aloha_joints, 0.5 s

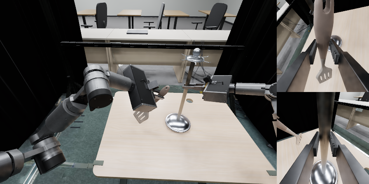R joints 147 -60 -101 -75 84 76 -40, 661 -225 265, 54 77 -33, 82 -58 -1, 18. L joints -139 -107 145 -99 -21 82 9, 576 -90 276, 46 -67 -58, -88 -27 -39, 23. Torso joints 453. Base. Head 0 38. Camera 138 1 624, 80 0 -61, 1 -100 1
[-2.418, -1.860, 2.531, -1.732, -0.368, 1.435, 0.151, 0.25, 2.559, -1.052, -1.759, -1.303, 1.462, 1.324, -0.696, 0.19, 0.453, 0.000, 0.000, 0.000, 0.000, 0.661]

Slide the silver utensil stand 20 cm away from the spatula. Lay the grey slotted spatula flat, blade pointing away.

[-2.437, -1.797, 2.513, -1.734, -0.470, 1.440, 0.323, 0.00, 2.547, -1.047, -1.707, -1.287, 1.457, 1.364, -0.733, 0.00, 0.453, 0.000, 0.000, 0.000, 0.000, 0.660]
